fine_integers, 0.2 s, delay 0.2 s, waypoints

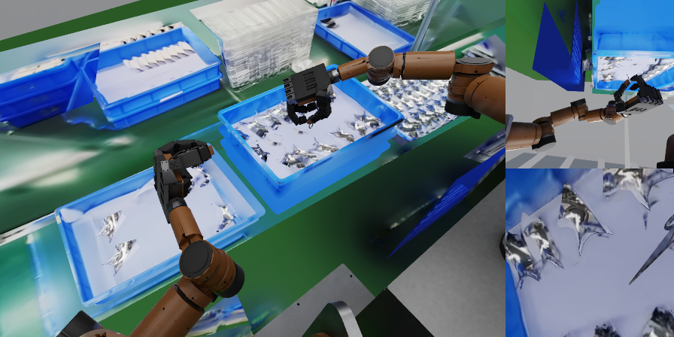R 543 -276 210, -32 -9 -94, -89 -30 34, 0, tips -94 -87 134, -86 -95 129, -43 -75 97, -37 -90 42, -19 -109 35. L 505 130 365, -5 -100 -5, 71 0 -71, 51, tips -97 74 149, -104 127 153, -80 144 150, -37 91 42, -18 109 34. Camera -5 353 986, 50 -36 -79, -59 -81 0
54335,-27598,20967,23195,-16646,-3057,0,-9377,-8657,13426,-8605,-9534,12942,-4339,-7515,9715,-3736,-9032,4217,-1897,-10909,3450,50529,12976,36527,7958,18019,-17527,5141,-9690,7435,14882,-10422,12652,15255,-8021,14438,14964,-3732,9068,4159,-1846,10902,3410

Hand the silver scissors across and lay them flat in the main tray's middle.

54114,-27437,17354,23177,-16639,-3152,0,-9469,-8624,13484,-8643,-9616,13041,-4351,-7483,9595,-3749,-9058,4236,-1935,-10941,3400,50536,12959,36564,8001,17953,-17524,5029,-9693,7473,14847,-10427,12659,15255,-8021,14438,14964,-3732,9083,4191,-1855,10922,3426
